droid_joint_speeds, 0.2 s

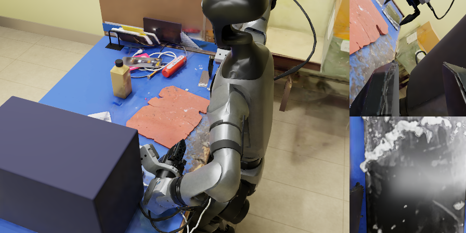R joints -26 -112 79 -3 23 -39 33, 101 -281 12, -2 39 -92, 100 5 0, 75. L joints 34 82 1 -11 -81 14 -82, 107 150 91, 6 -100 2, -57 -2 82, 28. Camera -111 747 783, 26 -68 -68, -93 -36 0

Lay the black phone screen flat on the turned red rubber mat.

[0.00, 0.01, 0.00, 0.03, 0.03, -0.05, 0.04, 0.22, 0.00, 0.00, 0.00, 0.00, 0.00, 0.00, 0.00, 0.65]
